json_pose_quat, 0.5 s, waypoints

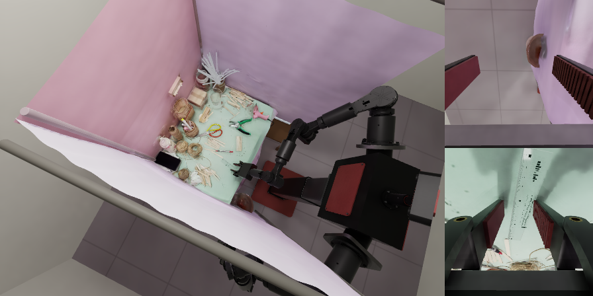R 489 80 18, 45 -1 -89, 6 100 2, 38. L 368 478 180, -1 1 -100, 2 -100 -1, 86. Camera 531 206 1232, 7 -18 -98, -91 -42 1
{"right": {"position": [0.489, 0.080, 0.018], "rotation": [0.231, 0.029, 0.973, 0.002], "gripper": 0.038}, "left": {"position": [0.368, 0.478, 0.180], "rotation": [0.006, -1.000, -0.008, 0.006], "gripper": 0.086}}

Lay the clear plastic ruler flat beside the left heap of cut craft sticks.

{"right": {"position": [0.490, 0.082, 0.018], "rotation": [0.225, 0.044, 0.973, -0.009], "gripper": 0.037}, "left": {"position": [0.369, 0.476, 0.181], "rotation": [0.006, -1.000, -0.006, 0.006]}}
